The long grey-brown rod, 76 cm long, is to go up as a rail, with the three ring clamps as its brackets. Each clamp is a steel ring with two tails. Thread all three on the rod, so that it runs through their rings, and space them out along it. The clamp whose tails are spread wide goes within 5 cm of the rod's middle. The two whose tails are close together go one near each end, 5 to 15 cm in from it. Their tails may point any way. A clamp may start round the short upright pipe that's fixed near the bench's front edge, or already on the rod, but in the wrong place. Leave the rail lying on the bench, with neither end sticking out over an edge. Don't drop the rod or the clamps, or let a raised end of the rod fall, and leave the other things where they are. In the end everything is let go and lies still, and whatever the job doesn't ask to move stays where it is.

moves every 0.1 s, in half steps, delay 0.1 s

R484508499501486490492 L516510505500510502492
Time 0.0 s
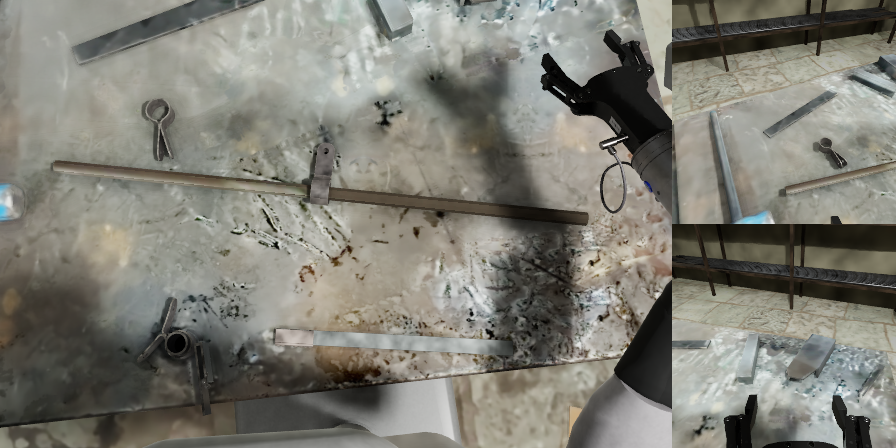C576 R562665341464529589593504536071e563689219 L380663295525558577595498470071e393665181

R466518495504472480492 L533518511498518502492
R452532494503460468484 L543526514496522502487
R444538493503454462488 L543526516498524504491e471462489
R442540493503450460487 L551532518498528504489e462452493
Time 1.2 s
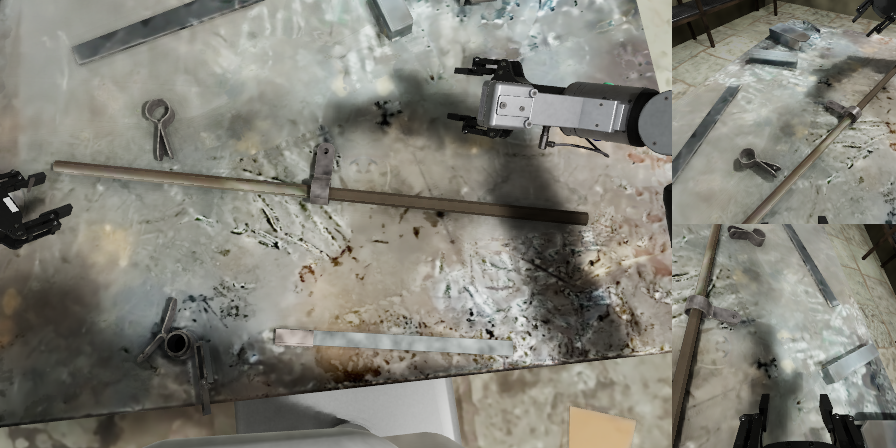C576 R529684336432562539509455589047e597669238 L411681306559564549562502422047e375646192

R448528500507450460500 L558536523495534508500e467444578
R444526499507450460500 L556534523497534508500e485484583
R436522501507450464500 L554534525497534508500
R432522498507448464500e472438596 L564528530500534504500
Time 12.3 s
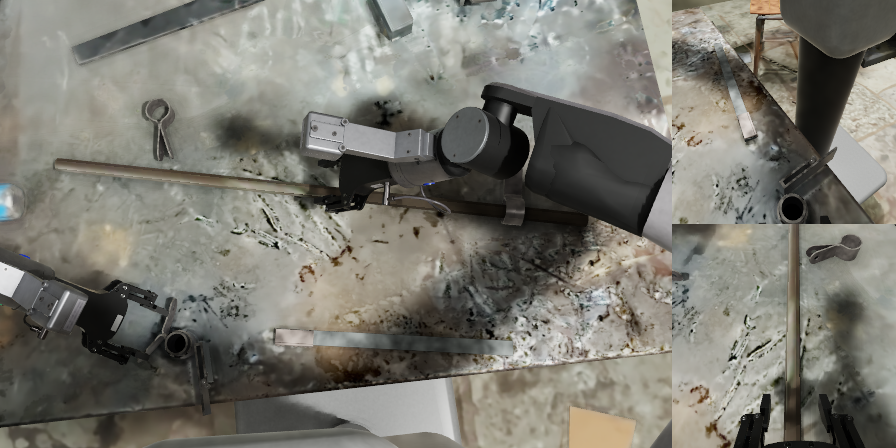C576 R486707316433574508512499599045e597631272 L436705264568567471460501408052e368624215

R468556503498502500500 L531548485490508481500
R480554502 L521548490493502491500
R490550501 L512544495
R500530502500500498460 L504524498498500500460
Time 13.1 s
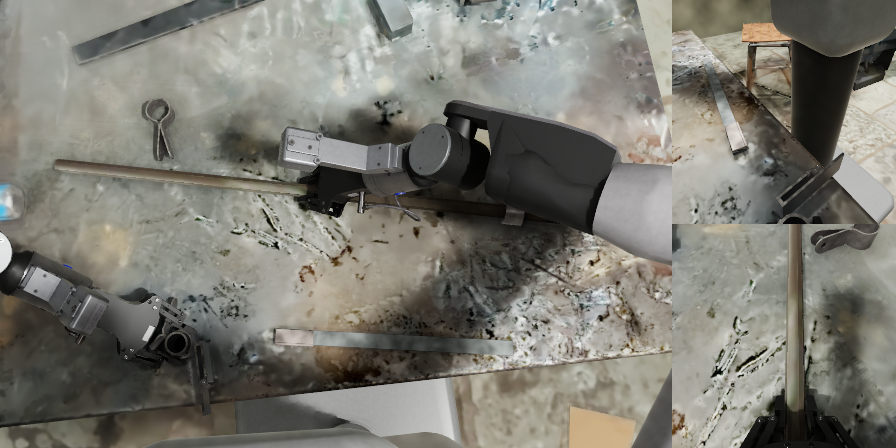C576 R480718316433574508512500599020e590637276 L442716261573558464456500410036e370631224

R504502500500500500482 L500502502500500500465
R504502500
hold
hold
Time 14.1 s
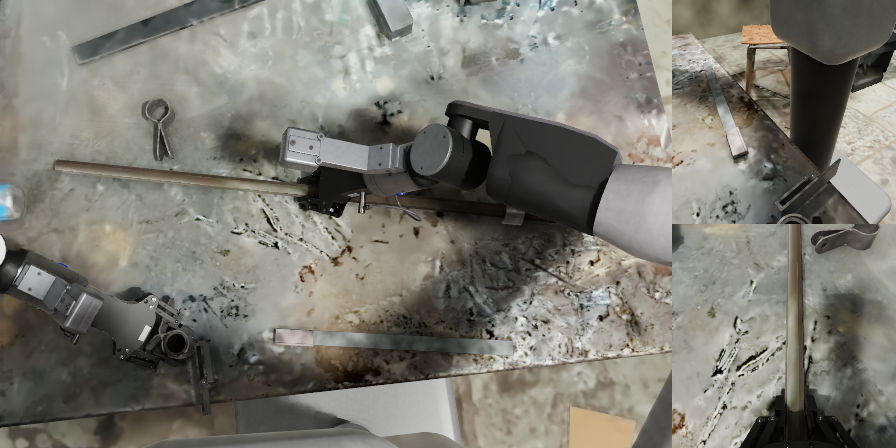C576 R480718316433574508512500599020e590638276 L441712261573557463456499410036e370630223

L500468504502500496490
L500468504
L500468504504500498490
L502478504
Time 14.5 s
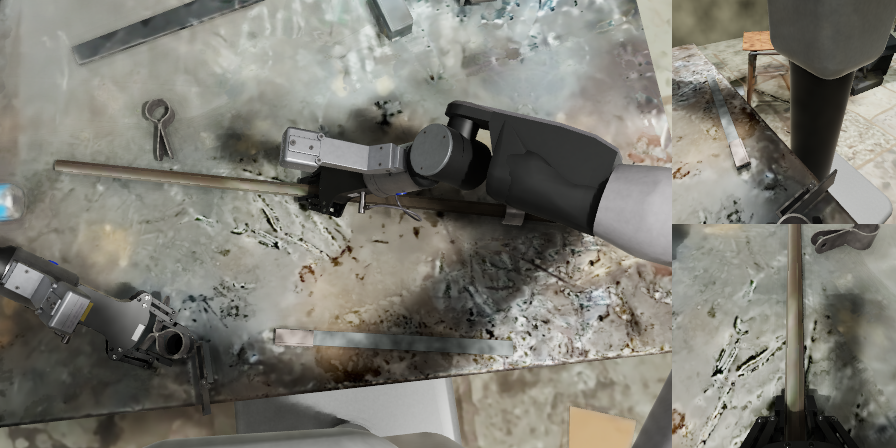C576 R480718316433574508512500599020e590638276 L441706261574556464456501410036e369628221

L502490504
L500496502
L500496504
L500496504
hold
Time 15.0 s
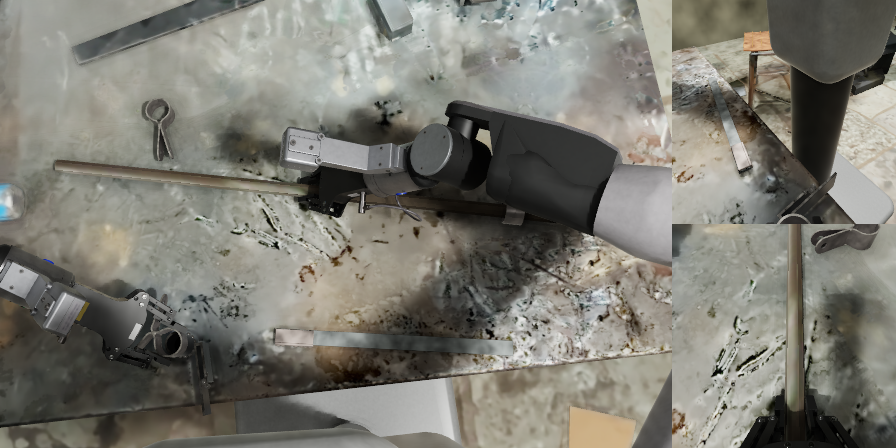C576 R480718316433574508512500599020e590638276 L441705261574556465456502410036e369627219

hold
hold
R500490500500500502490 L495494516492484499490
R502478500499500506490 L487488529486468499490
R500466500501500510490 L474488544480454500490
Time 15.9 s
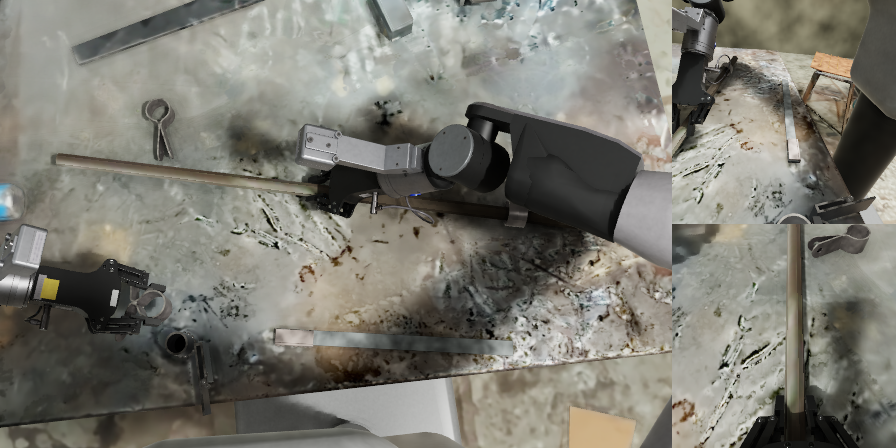C576 R483715316430571509513501599020e594637273 L436699275587549491500483401036e368624213

R484442505505498514490 L463486553470444493490
R481452506505498512490 L461486555471444491490
R481464506503498510490 L459484553473446488490
R482470504503498508490 L457486553471448484490
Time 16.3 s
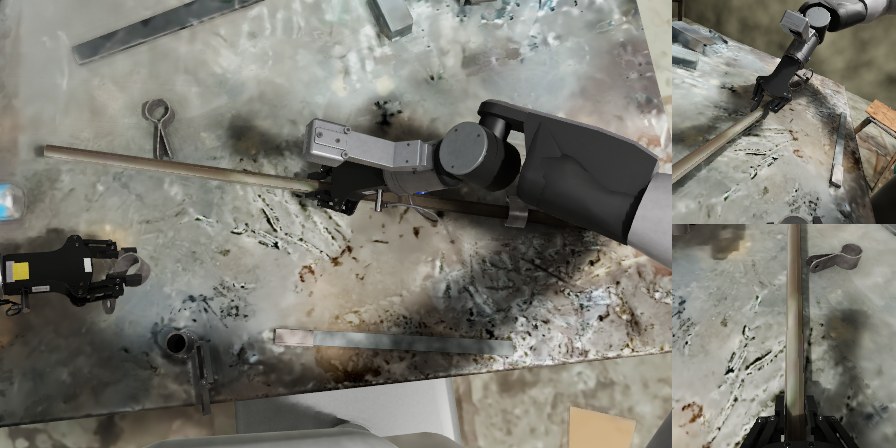C576 R484710315427568509513501599020e597636271 L429695287588544518536463415036e367621207

R483472507503500506490 L453490554471448482490
R483472507503500506490 L447492556472448480490
R482472504503498506490 L443494553470450477490
R486478503504498504490 L435496553470452473490
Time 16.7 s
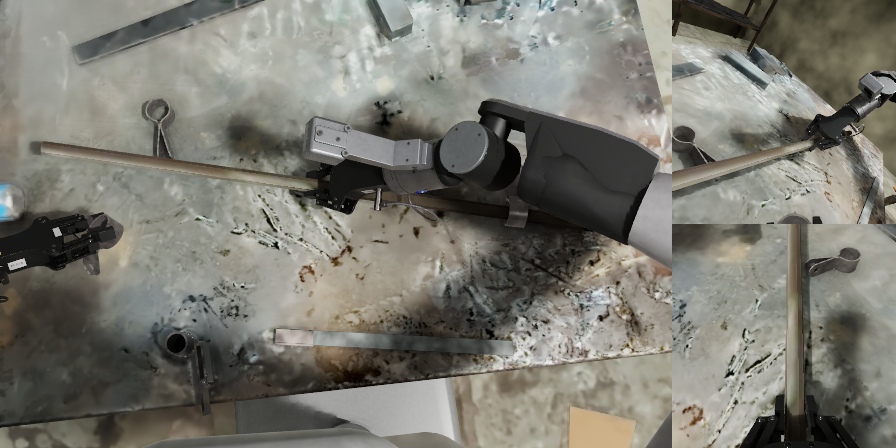C576 R483709316426567509513501599020e597636271 L420691299583537542556440443036e367620205

R492488503 L431498552472454472490
R494494501 L423502552471456467490
R496496500 L421504552471460463490
L409508553471464461490
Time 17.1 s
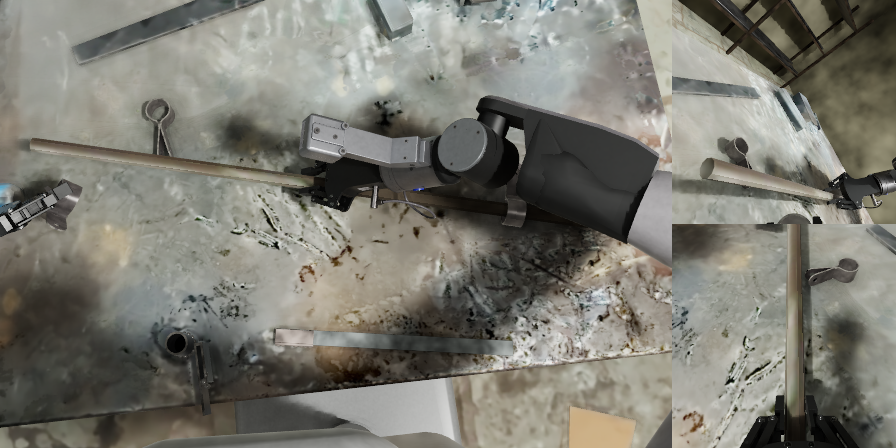C576 R482707316425566509512500599020e597635271 L406689311574529561552418476036e367621206

L403510552472466457490
L395514553472472453490
L391518553472478453490
L439522535480486470490e511552537
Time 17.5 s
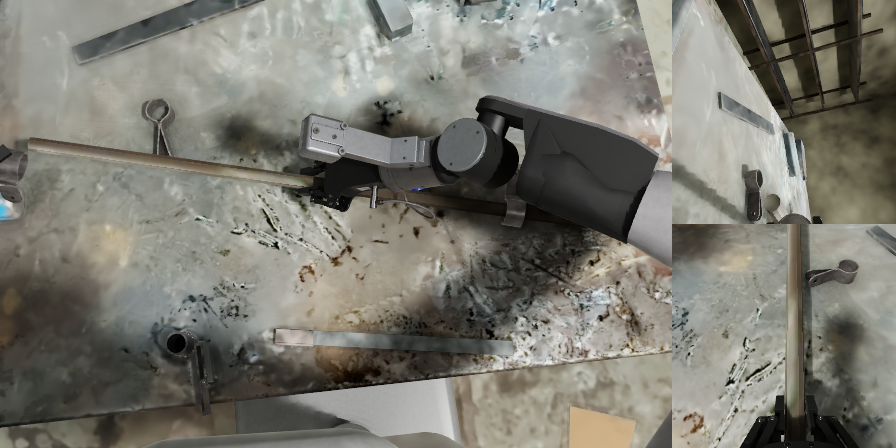C576 R481707316425565509512500599020e597635271 L387689322567519572523403503036e368626214

L491524513491492489490e506534504
L510516499496496496490
L506510497
hold
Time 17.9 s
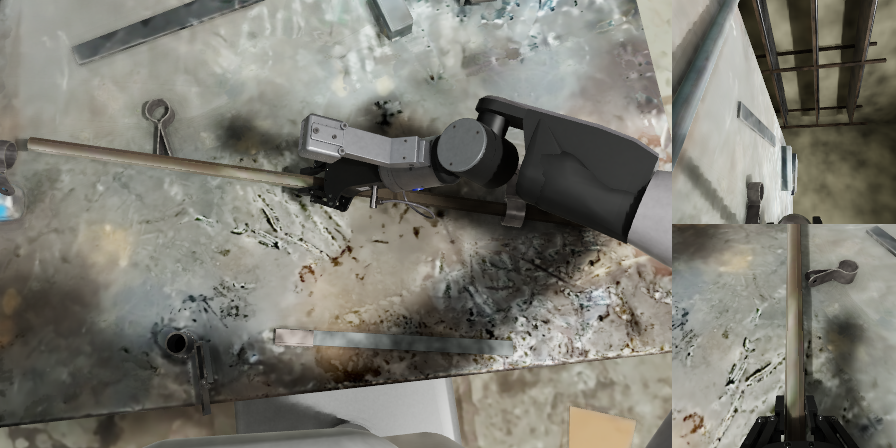C576 R481707316425565509512500599020e597635271 L383692325565517574514402511036e369631218

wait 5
L500500504
L501502506
L503502508
L505502510500500498490
L505500510
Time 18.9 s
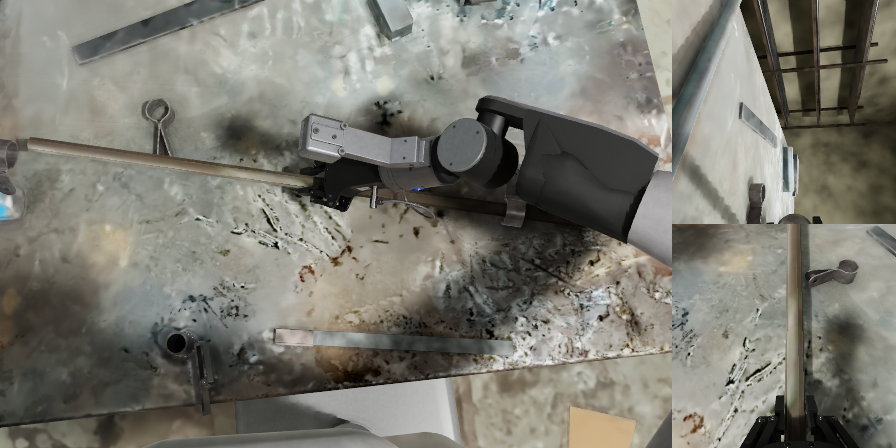C576 R481707316425565509512500599020e597635271 L383693326565518574514402511036e369632219

L505500510
L503500510
L503500510
L505500510
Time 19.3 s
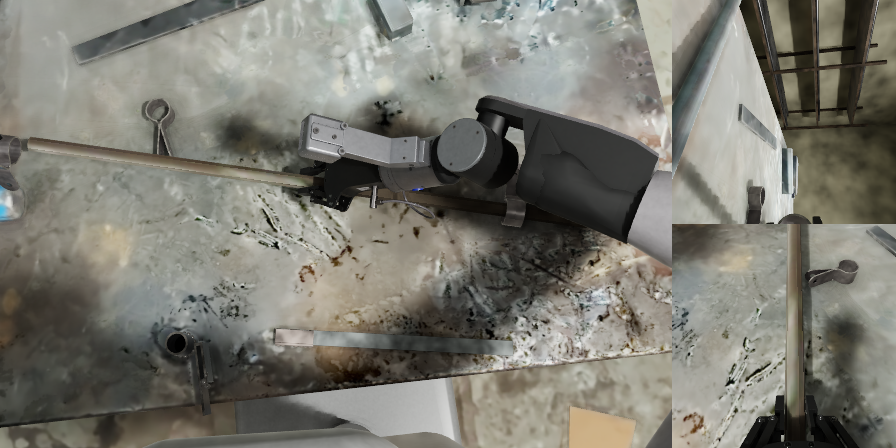C576 R481707316425565509512500599020e597635271 L384693327565517574514402511036e370633220

L505500510500500498490e504516502
L505500510e506518503
L503504508
L508506505
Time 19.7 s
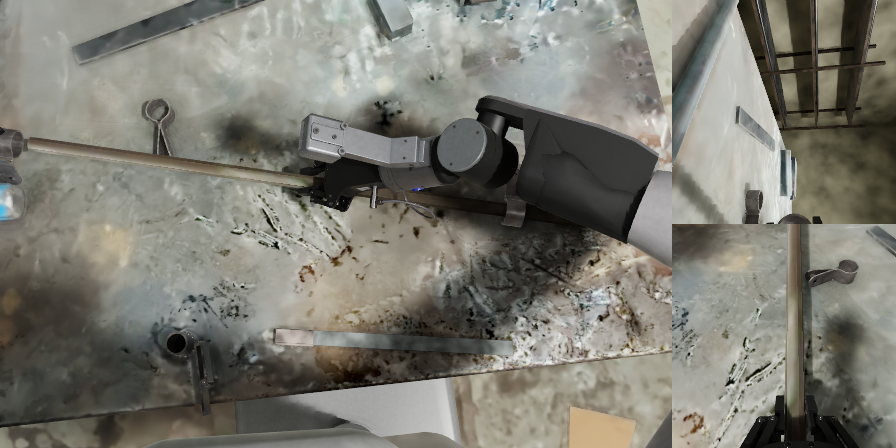C576 R481707316425565509512500599020e597635271 L384693329565516574513401511036e370635220

L510504503
L512504503
L510502503
L510502501
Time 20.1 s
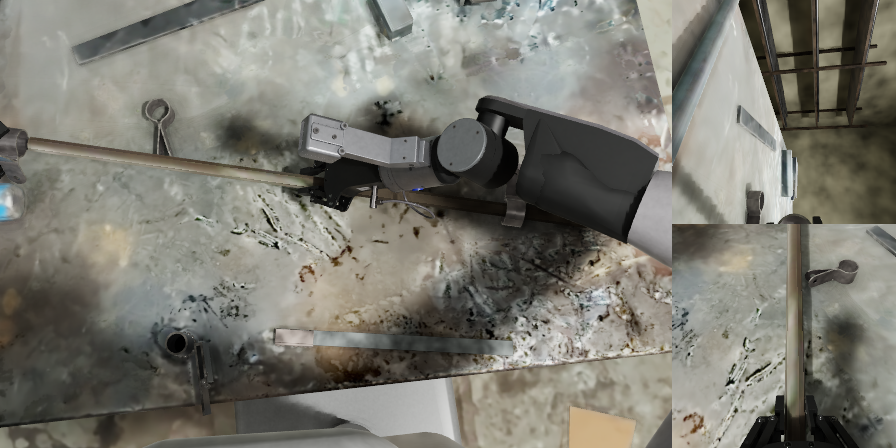C576 R481707316425565509512500599020e597635271 L386694330565517574513401511036e370635220

L512502499
L512502499
L510502499
L508502499e503510492
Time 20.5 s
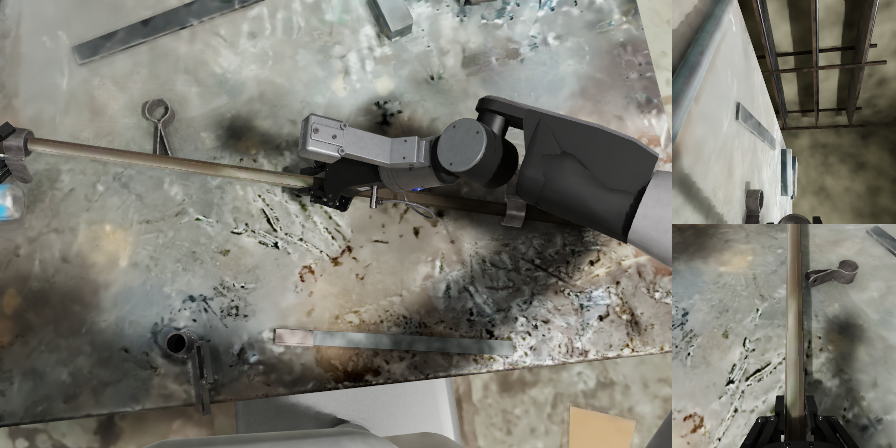C576 R481707316425565509512500599020e597635271 L388694330565517574513401511036e370635220

L508502499e503512490
L510500497
L514502497
L506502499
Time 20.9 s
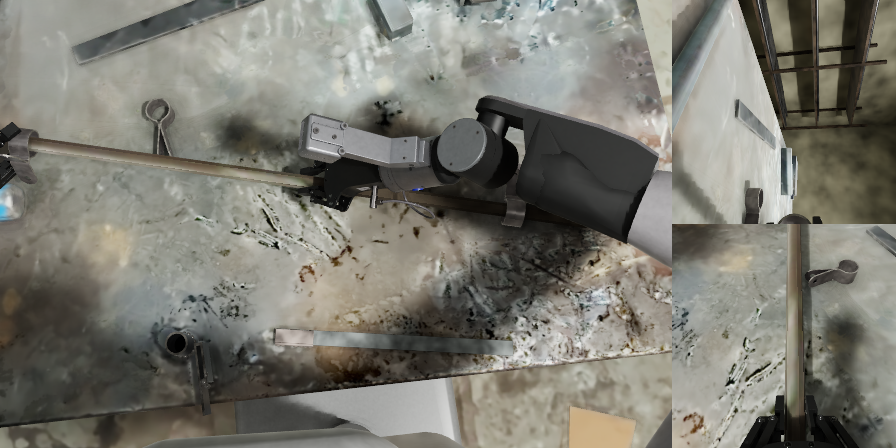C576 R481707316425565509512500599020e597635271 L389694330565517574513401511036e370636218

hold
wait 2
L528504496
R500502500 L555510493500500498490
L588516485
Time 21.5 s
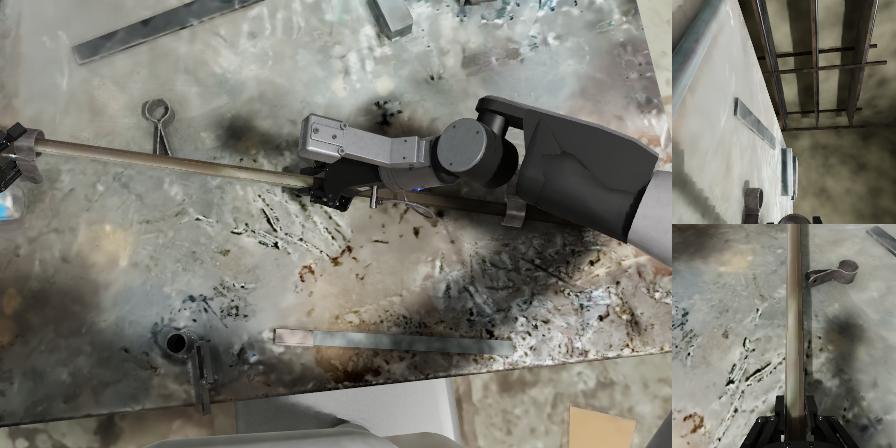C576 R481707316425565509512500599020e597635271 L393695330564516575513401510036e370636217

R500504500 L602522483
R500506500 L614522482
R500506500 L614520482e503520484
R500506500 L614518482e507528485
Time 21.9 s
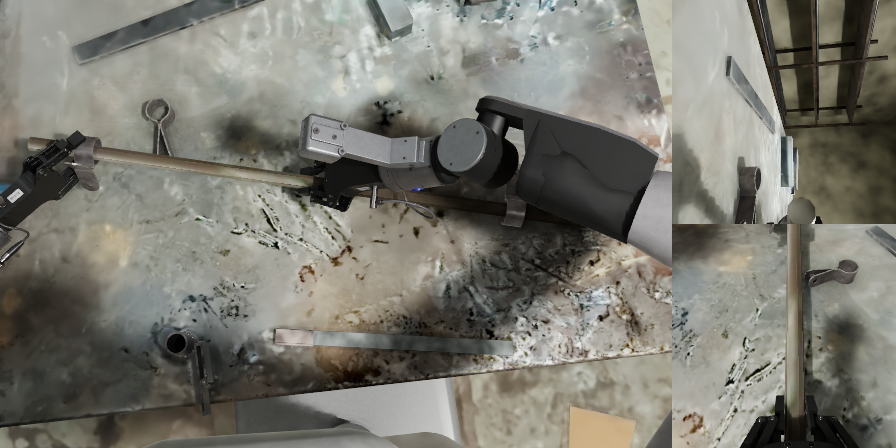C576 R481707316425565510512500599020e596635271 L412698327564516575513401511036e370636215

R500506500 L614516482501502494490
R500508500498500498490 L616518482
R500508498 L614518482
R500506498 L616516482
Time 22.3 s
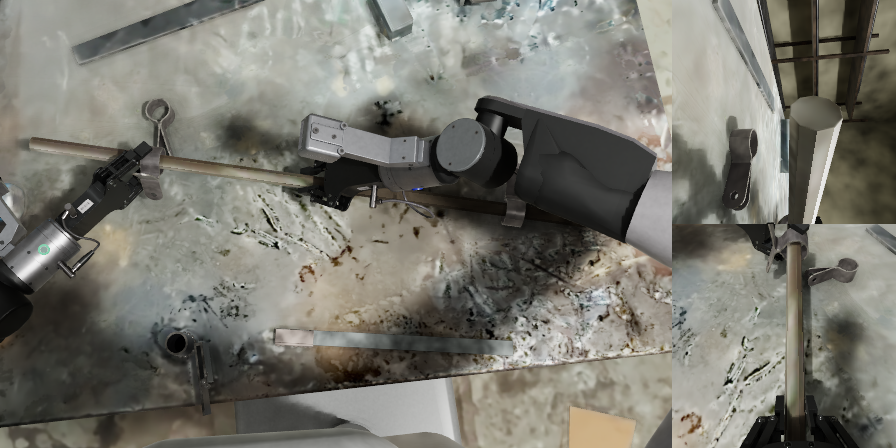C576 R481708316425566509513500599020e596636272 L433702325565515575512401510036e372642213

R500504500 L616516482e525556494
R500506500 L616516482e531566493
R500506498 L612514483
R500506498500500498490 L610512483
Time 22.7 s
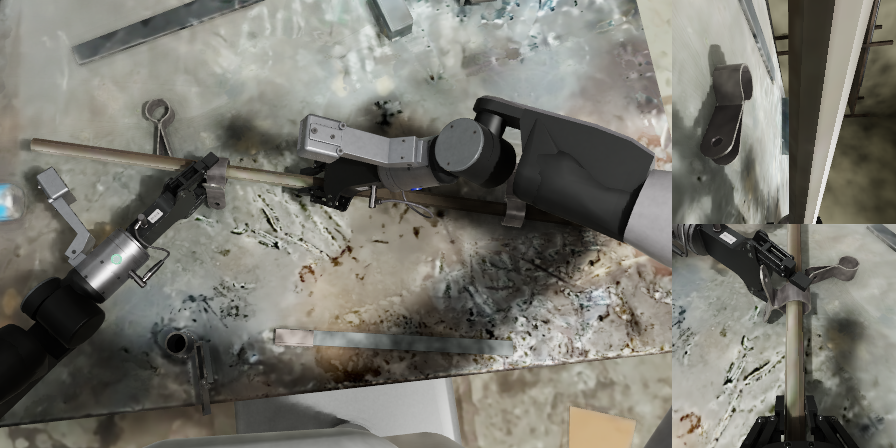C576 R481708316425566509513500599020e596636272 L454706322565516575512401510036e376652214

R500506500 L608510485498502496490
R500504498 L585508487e538554497
R500504498 L563506489e533546491
L531502495
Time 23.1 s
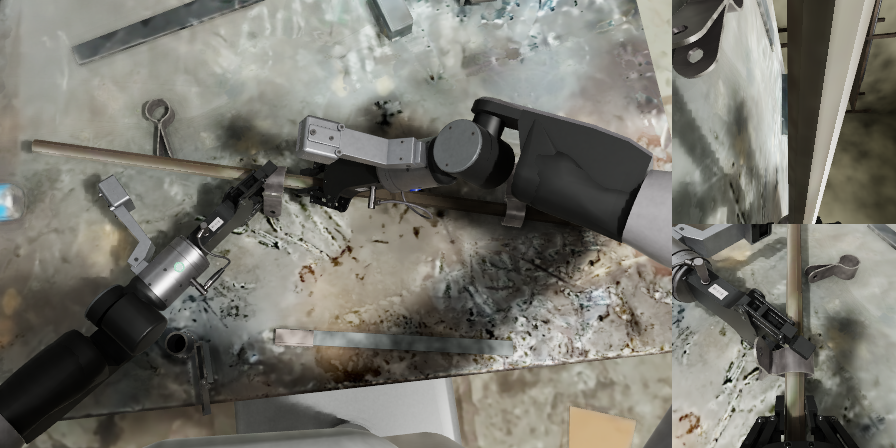C576 R481709316426566510513500599020e596636272 L472708320566515574511401511036e382661215

L512498497
hold
hold
hold
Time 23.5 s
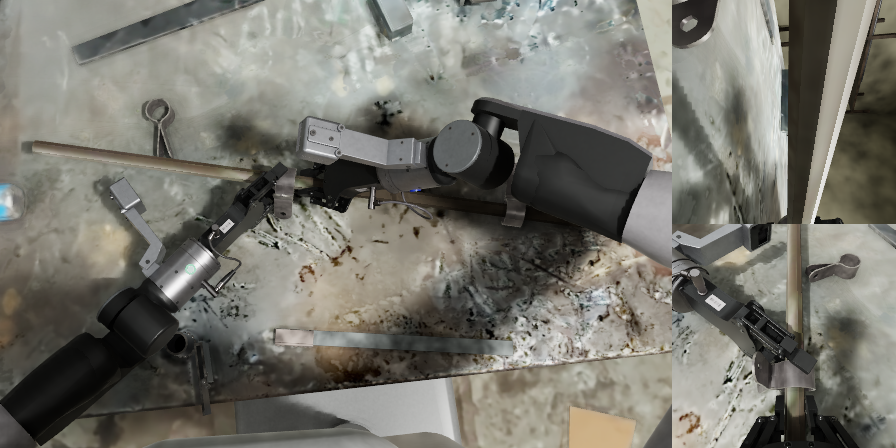C576 R481709316426567509513500599020e596636272 L475708319566515574510401511036e384664214

hold
L502500500500500498516
L502500500500500498516
L500502500500500500514
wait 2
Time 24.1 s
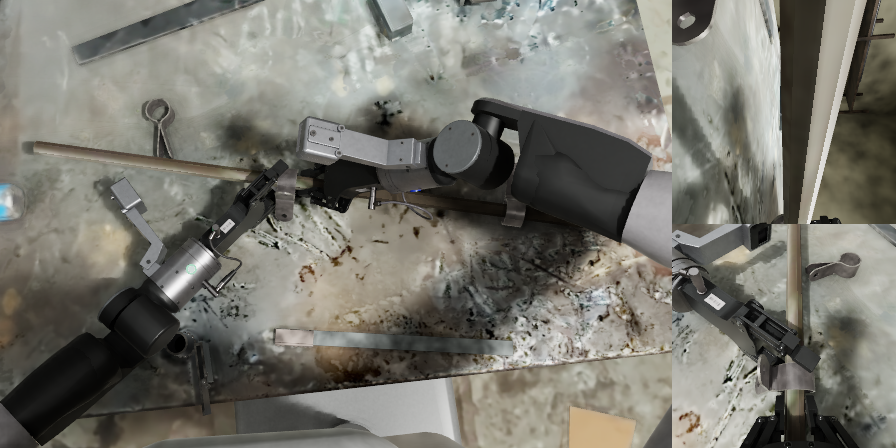C576 R481709316426567509513500599020e596636272 L475708319566514574510401511051e384664214

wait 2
L485498491
L469494481
L450490470
L443486465
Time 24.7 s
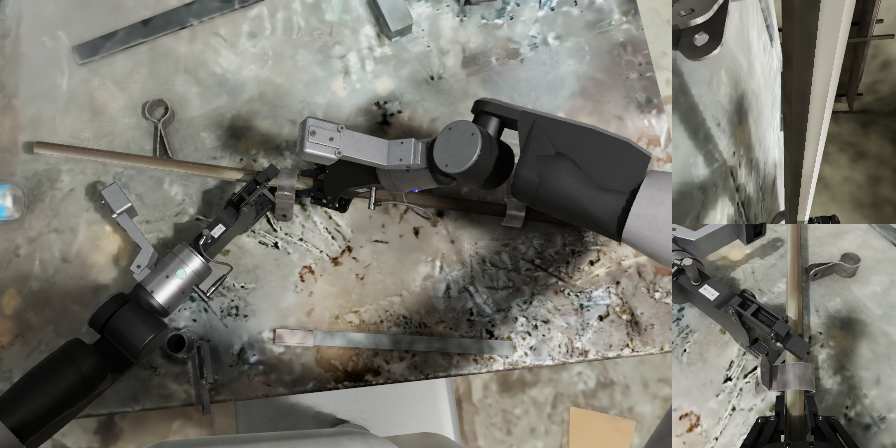C576 R481709316426567509513500599020e595636272 L471707317566514574510401511051e381660212

R498512500498500496490 L432468472501500508500
R498526500499500492490 L429448482503500514500e459424464
R498532500499500490490 L435450507507502535500e468434477
R498532500499500490490 L446468525510502553500
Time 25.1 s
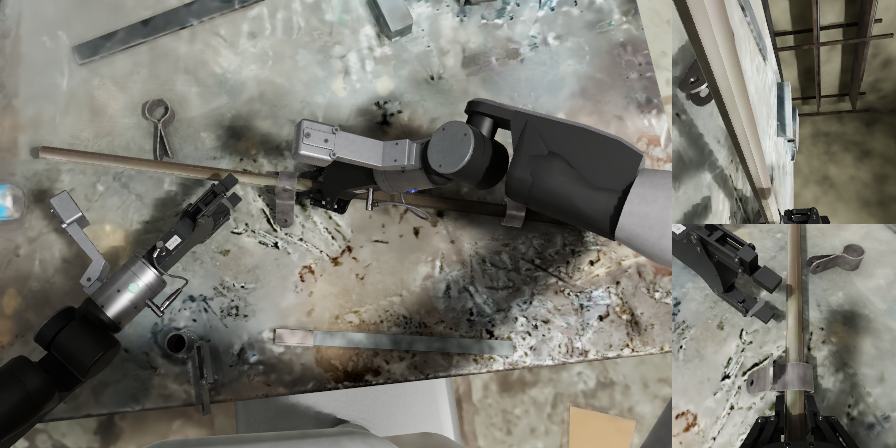C576 R481712316429569509513500599020e594636273 L458701313564519574518402510051e374648207

R498520500 L452474540513502559500
R498508498 L454474542513502559500
L454480542513502557500
L456482542513502557500
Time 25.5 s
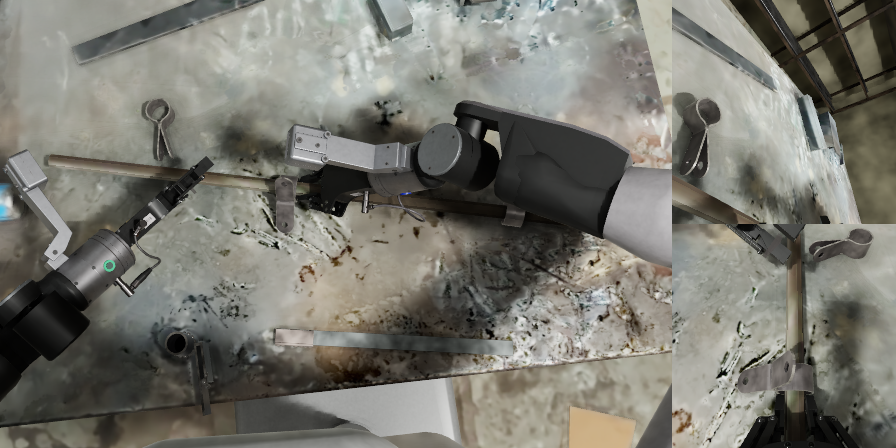C576 R481715316431572509513500599020e592637274 L447698319553540575558418503051e371641208

L456492542513502557500
L460498541513502555500
L460510541511502555500
L458516541511502557500
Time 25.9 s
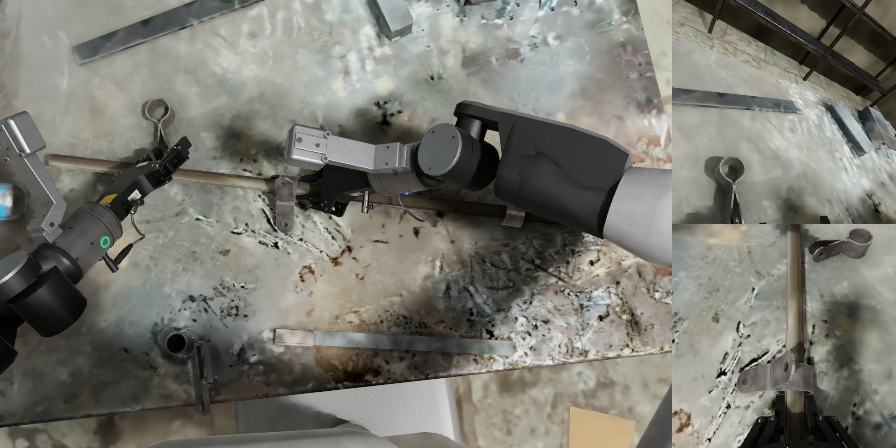C576 R481716316431572509513500599020e592637274 L437699327534552579586450496051e372642211

L458520541511502557500e518542524
L458526541511502557500e522544524
L467524531508502543500
L478520522505502531500
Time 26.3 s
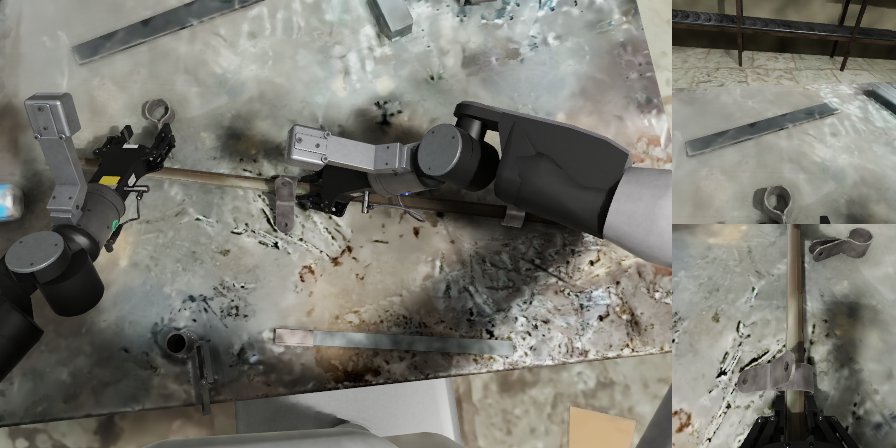C576 R481716316431572509513500599020e592637274 L428703335512555583599490492051e375649216

L489508513503500516500
L500504504
hold
hold
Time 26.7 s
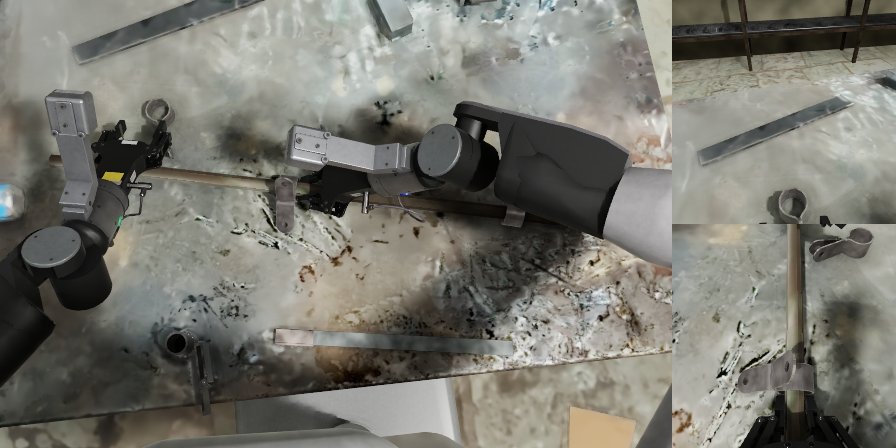C576 R481716316431572509513500599020e592637274 L425705337507555583600500492051e376651219

hold
L504506518
L505514537
L508524549
L507530555
L507534541
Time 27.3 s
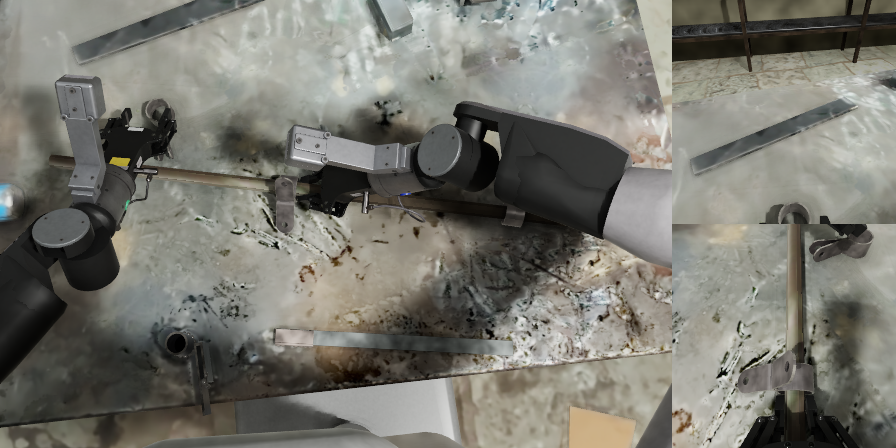C576 R481716316431572509513500599020e592637274 L426709344507555583600500492051e379655223

L504532526
L503532512
L503530508
L502520504500500498460e512516499
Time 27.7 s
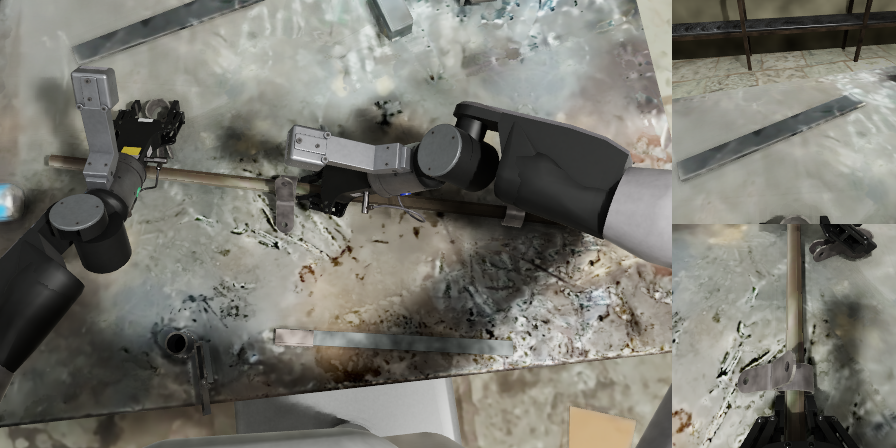C576 R481716316431572509513500599020e592637274 L427715349507555584600500492051e383659227

L502508500500500498460e508512497
L500502498500498500461
L500502498500500500465
L502502498498500500465
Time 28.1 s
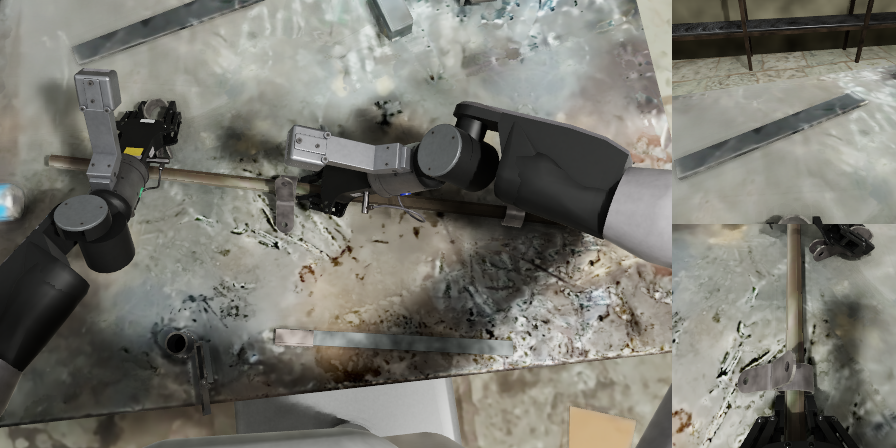C576 R481716316431572509513500599020e592637274 L427716350506554584600500492036e385661226

L502502498498500500465
hold
hold
hold
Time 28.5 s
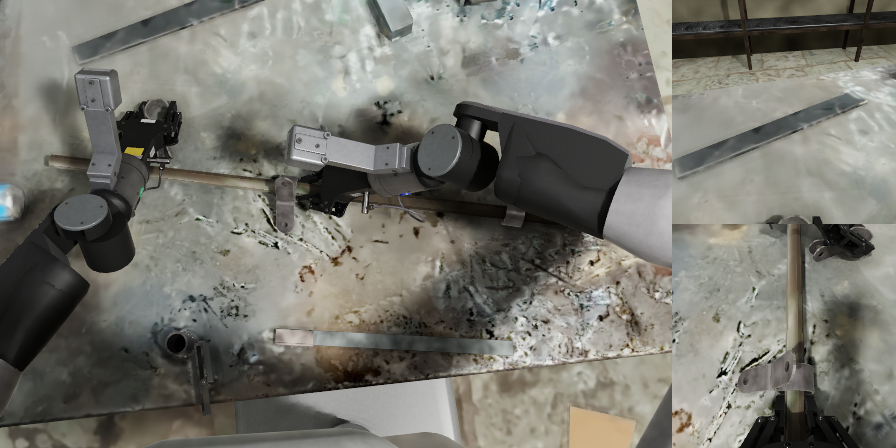C576 R481716316431572509513500599020e592637274 L427716350507555584600500492036e384661227

hold
L500476500
L498448500500502502490
L467428507500506526490
L437424515498510546490
L426434516497512554490
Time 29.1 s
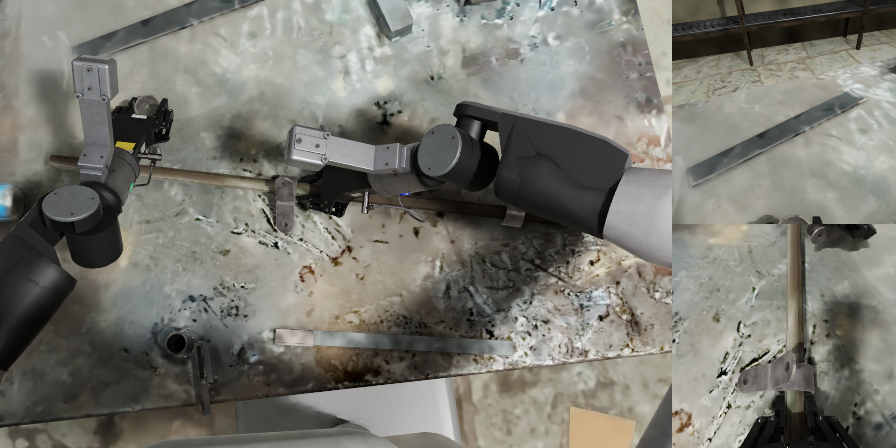C576 R481716316431572509513500599020e592637274 L424709349503558581599511489036e382657227

L427446512497514556490
L431456506495514558490e485470507
L432460502495512558490e488472503
L438464495495512554490
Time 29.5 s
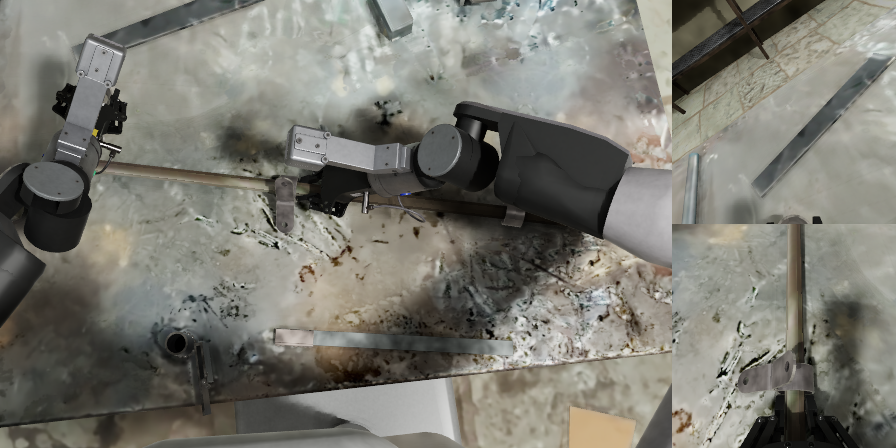C576 R481716316431572509513500599020e592637274 L409701350486560579584549478036e378649229

L439468489495514556490
L441474481493514558490
L444480475493514556490
L449484468493514556490
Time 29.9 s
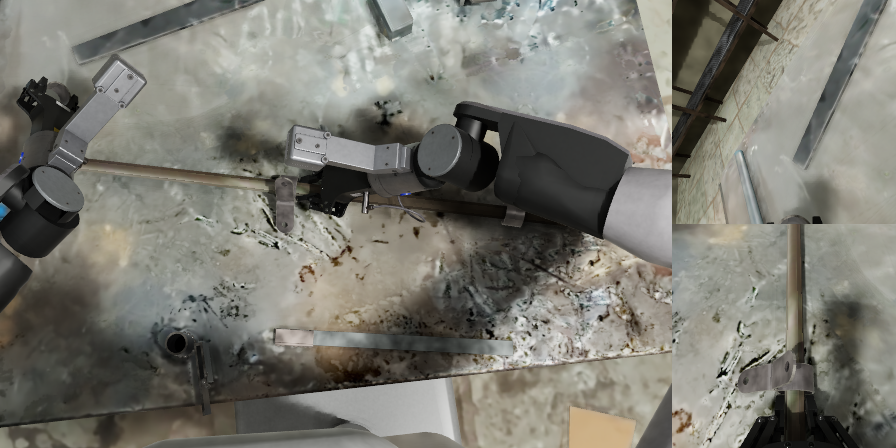C576 R481716316431572509513500599020e592637274 L397696346470555578556577468036e375643228

L449490462493514558490
L456496456493514556490
L454500450493514556490
R502486500502500504490 L459504444491514555490
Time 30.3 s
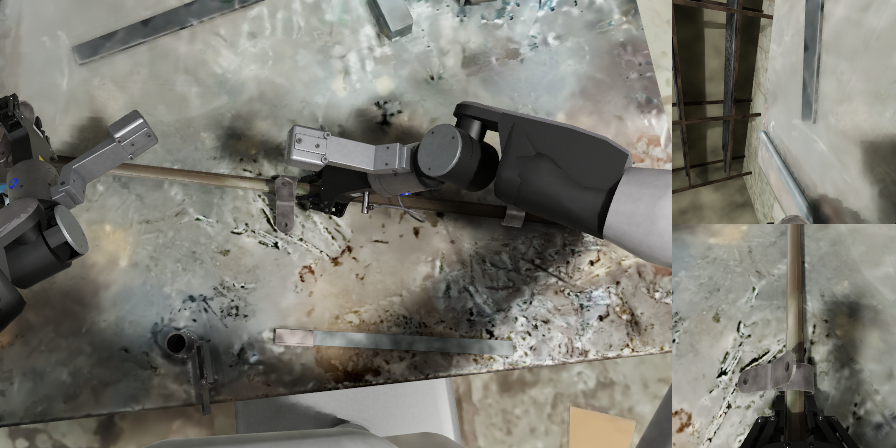C576 R481716316431572509513500599020e592637274 L387695338457543579517590460036e372637225

R502472500501500508490 L461508440491512555490
R502462500501500512490 L489510461495508536490
R500458502501500512490 L516512481497504514490
R500472504501500508490 L522502500
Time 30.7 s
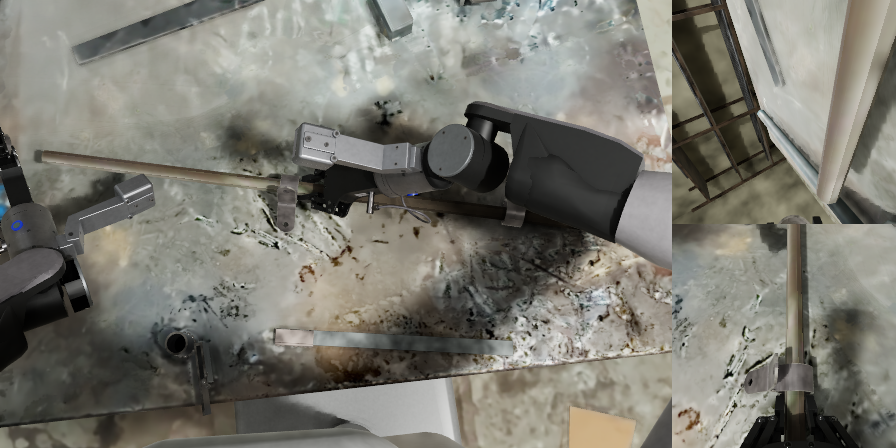C576 R481712315428568509512501599020e595636273 L381697329450533580486588455036e370634222

R497486506 L512500501e502512496
R498494504 L502496502e501510492
R498494504
R498494504 L502496502
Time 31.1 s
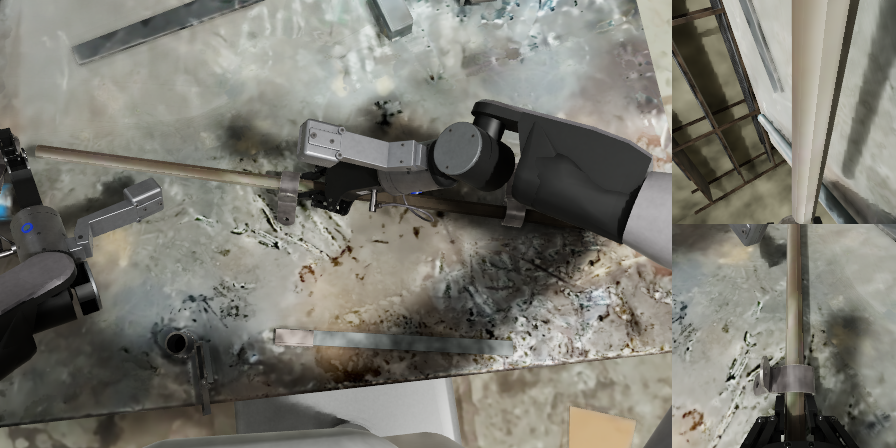C576 R482710315426567509512501599020e596636272 L383698328451533581485588455036e371636222

R498494504 L502496502
R498496504 L500496502
R498496502 L500496502
R500498502
